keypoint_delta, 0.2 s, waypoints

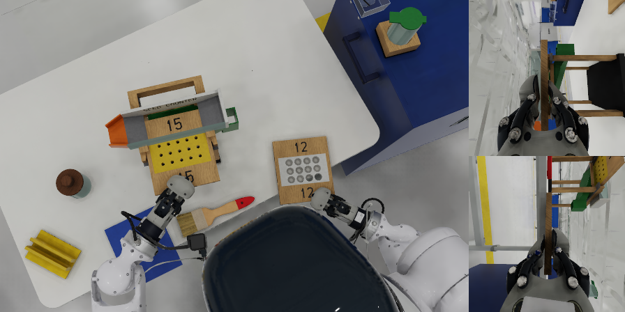R 213 1294 159, -89 0 47, 0 -100 0, 12. L -107 1073 163, 57 0 82, 0 100 0, 12. Camera 1299, 0 98 20, 100 0 0

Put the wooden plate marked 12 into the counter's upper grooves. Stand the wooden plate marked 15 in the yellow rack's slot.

R500500500500488500500512500 L507500472499488501499512500
